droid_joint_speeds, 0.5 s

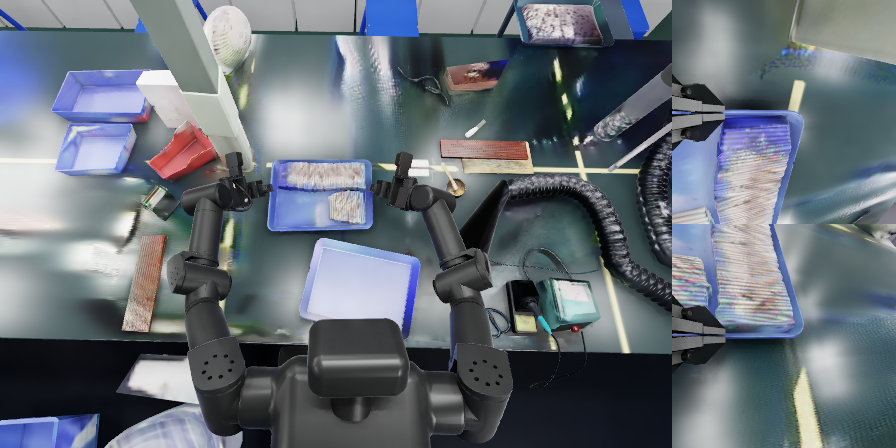R joints -55 -13 38 -41 -76 49 -12, 637 -92 47, 46 43 -78, 1 -88 -48, 2. L joints -55 28 -32 -40 61 56 -9, 626 276 51, 48 -41 -78, 1 -88 47, 2. Camera 64 26 1211, 35 1 -94, 2 -100 0

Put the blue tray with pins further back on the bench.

[-0.03, 0.03, 0.03, 0.10, 0.04, -0.04, 0.07, 1.00, -0.02, -0.03, -0.04, 0.09, -0.04, -0.05, -0.07, 1.00]
